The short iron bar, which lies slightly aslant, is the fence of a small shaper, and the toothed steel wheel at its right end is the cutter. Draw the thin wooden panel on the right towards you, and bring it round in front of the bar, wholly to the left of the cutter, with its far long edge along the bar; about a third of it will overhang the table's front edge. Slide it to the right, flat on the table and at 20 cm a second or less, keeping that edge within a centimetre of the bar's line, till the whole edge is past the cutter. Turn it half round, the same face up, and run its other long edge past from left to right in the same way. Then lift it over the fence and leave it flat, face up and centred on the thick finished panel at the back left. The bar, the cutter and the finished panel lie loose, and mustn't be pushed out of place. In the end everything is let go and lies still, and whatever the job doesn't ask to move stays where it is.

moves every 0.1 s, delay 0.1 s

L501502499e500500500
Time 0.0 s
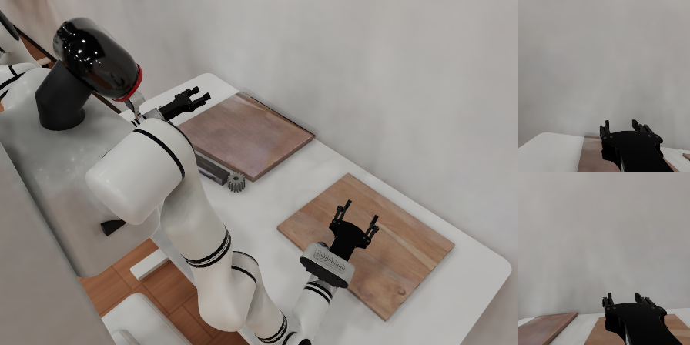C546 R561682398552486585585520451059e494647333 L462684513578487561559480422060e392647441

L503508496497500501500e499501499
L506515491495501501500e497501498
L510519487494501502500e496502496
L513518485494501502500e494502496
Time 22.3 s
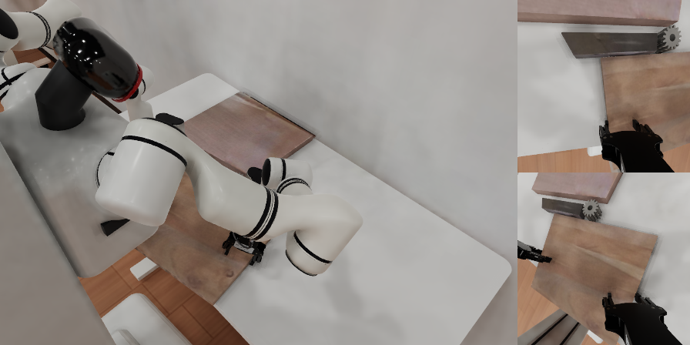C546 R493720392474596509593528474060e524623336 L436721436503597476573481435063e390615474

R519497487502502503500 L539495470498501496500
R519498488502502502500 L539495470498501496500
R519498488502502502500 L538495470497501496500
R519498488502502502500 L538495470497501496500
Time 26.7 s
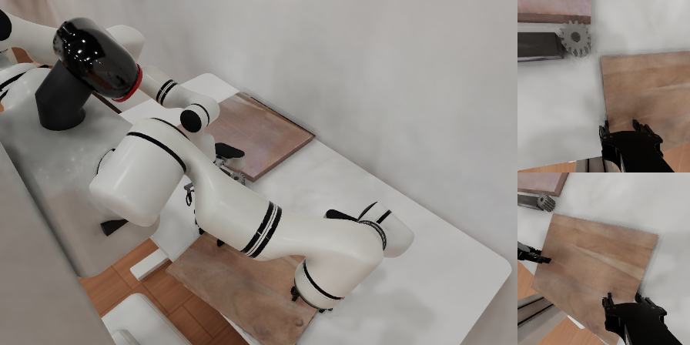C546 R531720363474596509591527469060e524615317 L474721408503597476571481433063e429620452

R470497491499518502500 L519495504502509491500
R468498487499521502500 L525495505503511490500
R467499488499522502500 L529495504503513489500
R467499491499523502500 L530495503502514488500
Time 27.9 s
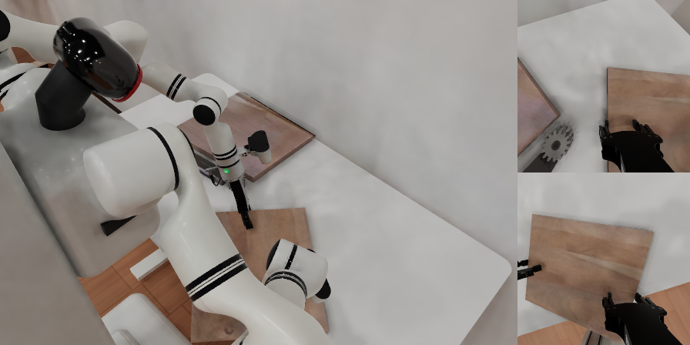C546 R500720351482597517524521405060e504616291 L499720423526595484506482402063e432617450

R477497517502519502500 L522499483496516491500
R482497517503516502500 L518499482496513493500
R490499510502509501500e481511498 L510500490497506497500
R495501501500502501500e489507500 L504500496499501499500
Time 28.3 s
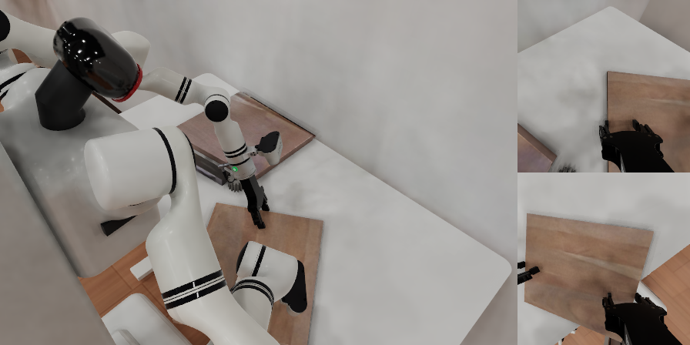C546 R491720353484597520498520402060e494621288 L508720422533592477482482403063e433620445

R497499494 L502498503
R496496489499501501500 L503495508500500499500
R509491490499491498500 L492490506501494506500
R522486495500481496500 L479486500502490514500
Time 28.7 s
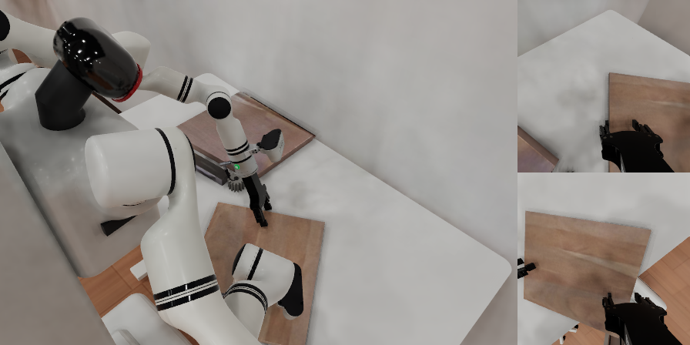C546 R489719351483597519500519402060e493620288 L508719424532592477485481403061e434619445

R537490500501473494500 L470490494501485515500
R542497501501467495500e537490518 L465496493500479513500
R545499506501466495500e536494523 L461499490499478511500e497483516
R543498512502467497500 L463499488498476510500e497485514
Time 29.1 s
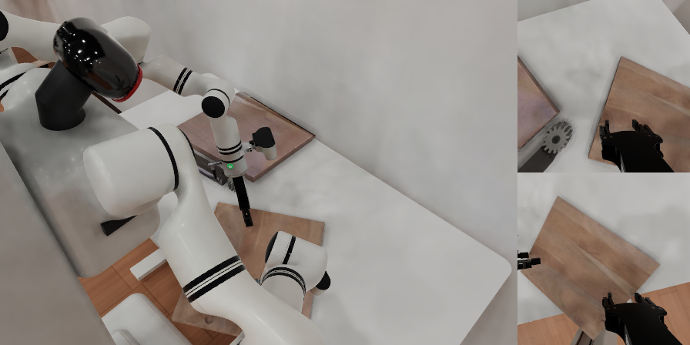C546 R503717350483598513543519412060e506615292 L495717421517597484518481403061e435614449

R541499517502466497500 L467497482497475508500
R539499520502467497500 L468499480497475507500
R535498527503466498500 L470500474496474506500
R532498531503466499500 L474500471496473506500
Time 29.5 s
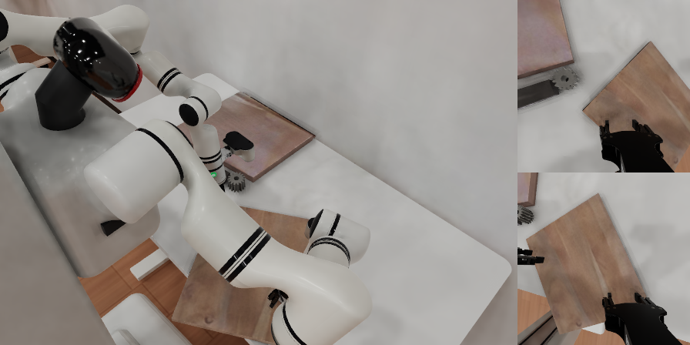C546 R520717356482598506582518446060e519614305 L481717413511598485558481421061e434610453

R526498536503466500500e518509546 L478499466495474505500e494515499
R522499538502466500500e514510550 L480499464495474504500e492520497
R515500538502469500500 L484501464494476503500
R511499537502472500500 L489501466495478502500
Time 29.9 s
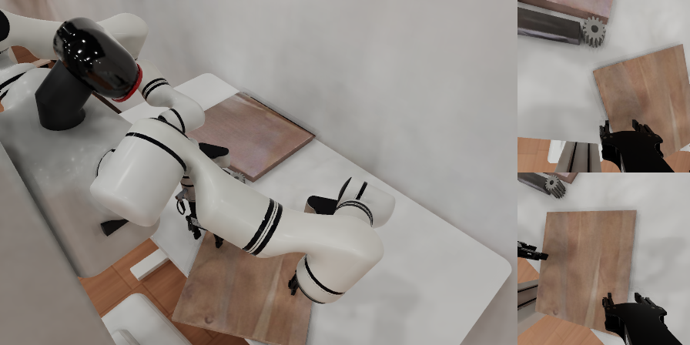C546 R532717368482598500598518494060e526616323 L472716400511598482587481454061e432614453

R504499522501485501500 L494500479497488501500
R499499510501497501500 L496499491
R498500500 L500500500
hold
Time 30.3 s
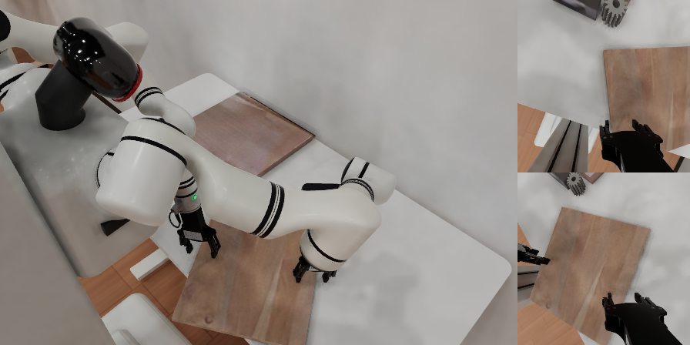C546 R534716376482598498597518512060e528616333 L470716393513597481593481468061e432618450

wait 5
R496506501 L501505502501501499500
R493512502500502500500 L502511504502502499500
R494514501 L502513502
R496512500 L503511499
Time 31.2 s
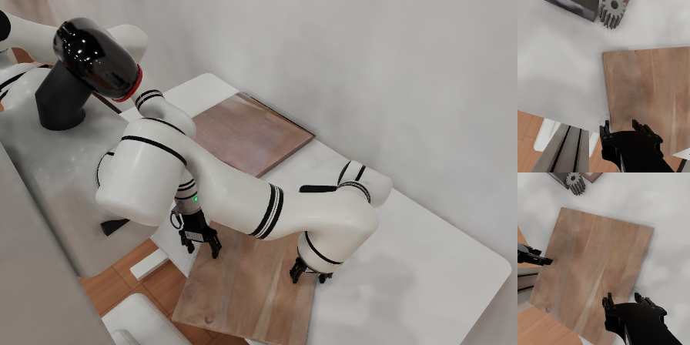C546 R532719376481598498598519511060e527618333 L471719394513597482592481466061e432619450

R489506503500500502500 L509504495500500498500
R480502506501499504500 L516498493499500496500
R483499500500505503500 L514496499501504496500
R484498494500511502500 L513495505502507496500
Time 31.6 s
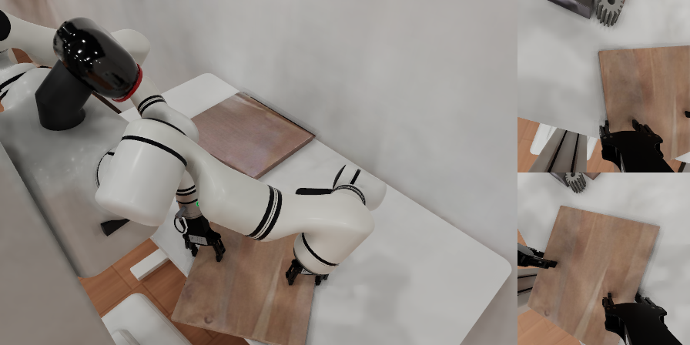C546 R530721377481598499598519509060e526619333 L473721394514597483592480465062e432620448

R481498487499517503500 L517495511503510495500
R480498485499521503500 L521495514504512494500
R479498486499521503500 L523495512503514493500
R479498488500521503500 L524495509502515493500e500498502
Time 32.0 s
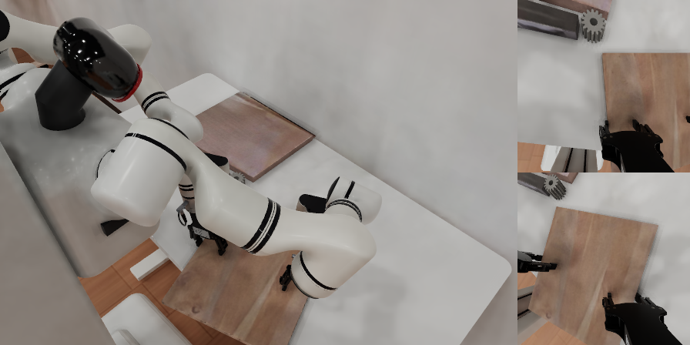C546 R526721370480598501596520482060e524619323 L475721400514598488584481449063e433617448

R478498491501522503500 L525494507502514493500e499499502
R478498493501522503500e484507474 L525494505501514493500
R477498496501521503500e483508477 L525494503501516492500
R475499496500521503500 L526494502501517492500
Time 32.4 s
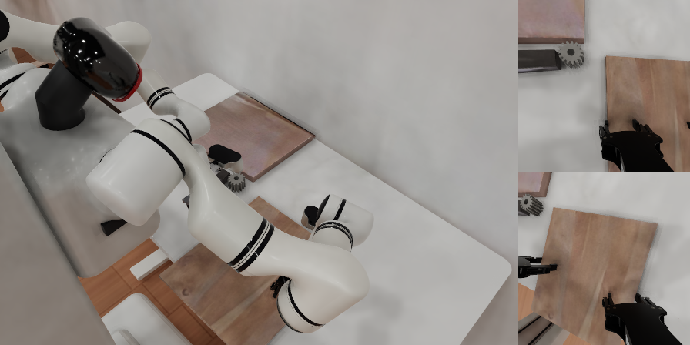C546 R520721363480598505585520451060e520620312 L481721408517598491568481430063e434616449

R473498499501522503500 L526495500501518492500
R476497502502522503500 L527495499500517492500
R476497505502521503500 L527495496499517492500e498504500
R476498507502522502500 L527495495499517492500e497506499
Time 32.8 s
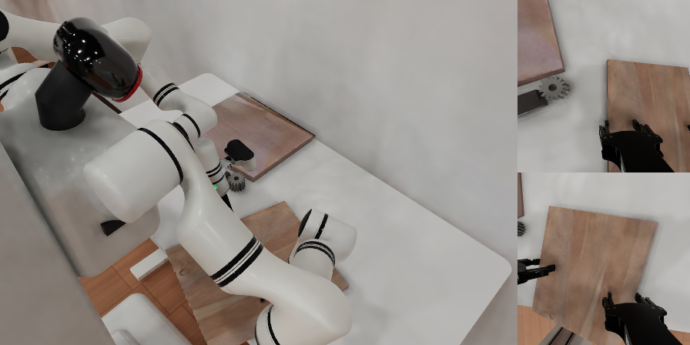C546 R511720358480598508564519425060e513622304 L489721413523597491545482413063e434615450

R476498509503522502500 L525497493498517492500
R477497510503521503500 L524497490498518492500
R478497512503522503500e470514488 L524497489498517493500
R478497514504522502500e466516490 L524497488497517493500
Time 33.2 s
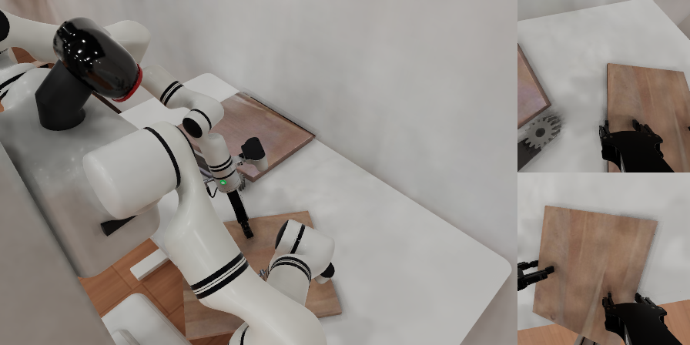C546 R502720357481597514531519407060e502625297 L499721416529595487513482402063e434617449

R476497515504522502500 L523497485496518493500
R478497516503522502500 L521498483496518494500
R483497517503518501500 L516499482496515495500
R486497516504515501500 L512500481496513496500
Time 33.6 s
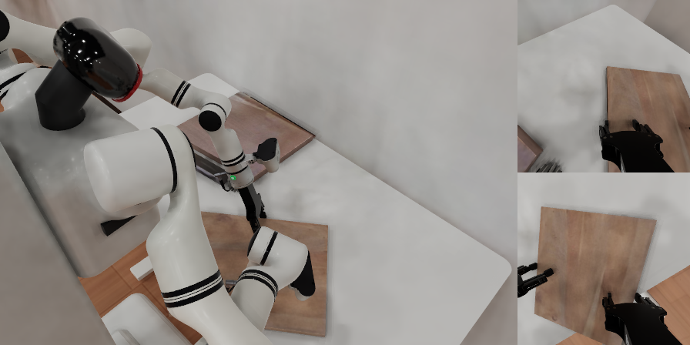C546 R494720358484597518504519402060e492629294 L507720416533592479486483402063e434619445

R491499509503508501500 L507500489497506498500
R495501501500502501500 L503501497498500500500
R497499496 L503498504500500500500
R496496491499500501500e491498495 L504495509
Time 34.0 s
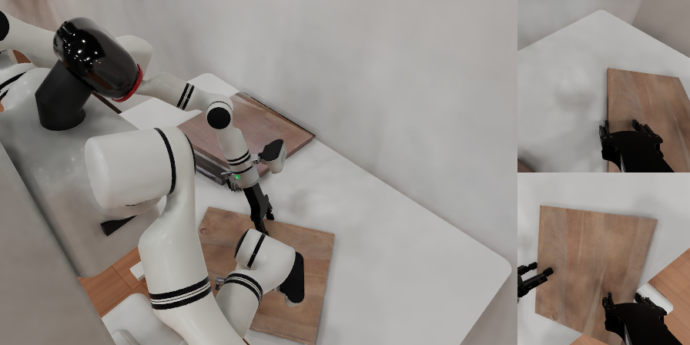C546 R491720359484597520494519402060e487630293 L511720415534591475478482404062e436620442

R504491485499490498500e502492493 L493490513501494507500
R514487485500481496500 L481486515502489514500e511477505
R529491486501473495500 L470490511502485516500
R539497487501467494500 L465494508501478515500
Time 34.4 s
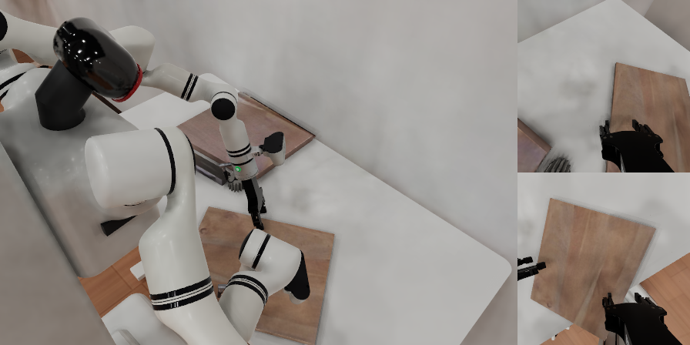C546 R493717353483597517514519403060e490626291 L505717419524595479493480402061e437615444

R545499493501466495500 L458499502499477513500
R546498500502466496500 L459499498498476511500
R546498509502466497500e535495524 L458499492497474510500
R545498513502467497500e532499530 L460499487497473509500
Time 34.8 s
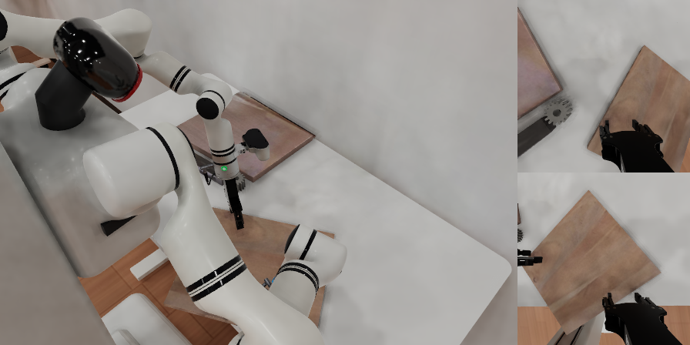C546 R511717350482598510562519424060e506620296 L488717418511598483535480408061e435610451

R542498522503467498500 L462499479496474508500
R542498526503466498500 L465499474495473506500e486508512
R539498533503465498500 L469499467495473505500e485516509
R535498538503466499500 L470500464495473505500
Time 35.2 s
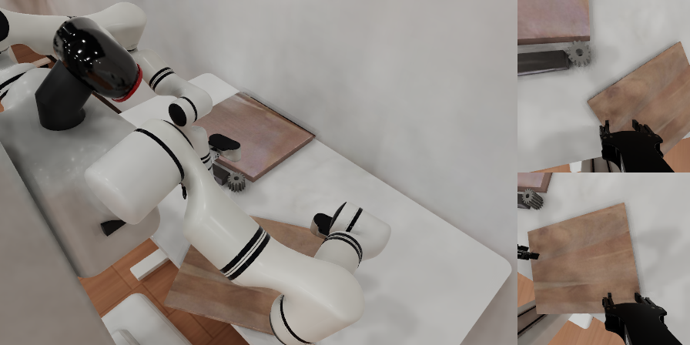C546 R528717357481598504592519465060e519619311 L473716409508598481572481434061e431610456

R527498541503469500500 L478499461494475503500
R521498541502472500500 L483500462494478502500
R510499526501484500500 L490501478497489501500
R502498512501496500500 L495501491e496509497
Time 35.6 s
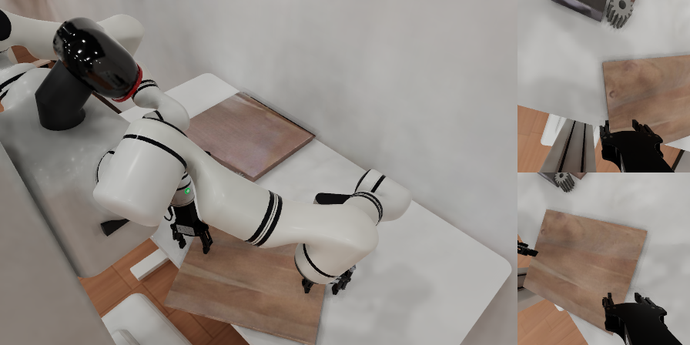C546 R539717370481598499598519507060e526618329 L465716395511597477592481465061e428616456

Le497506499
hold
hold
hold
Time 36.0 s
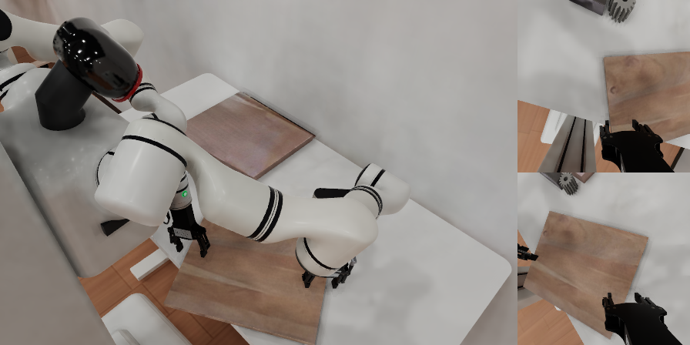C546 R539716372481598499598519509060e527618332 L464716394511597477592481465061e428618455

hold
R497506500 L500506502501501500500
R493512500500501500500 L501512504
R493514501 L501512502501501500500
R495512501 L502510499
R488506505500500502500 L511503494499500498500e496511494
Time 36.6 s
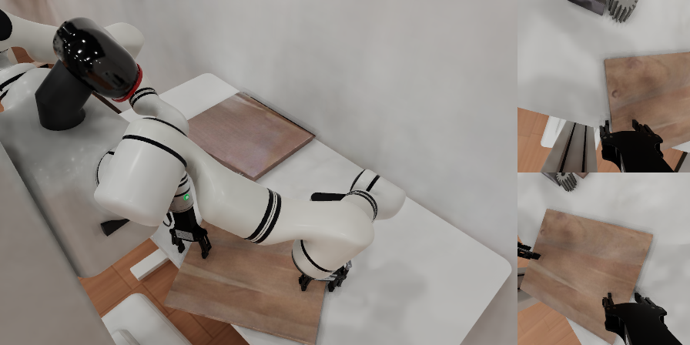C546 R537720372481598499598519508060e526620332 L464720395511597478591482464061e427620454

R479502507501500504500 L518498492498500496500e497510495
R475499508501502503500 L503496502499502497500
R469497510501505504500 L494494511499505497500
R462497513501506505500 L489494520499507497500
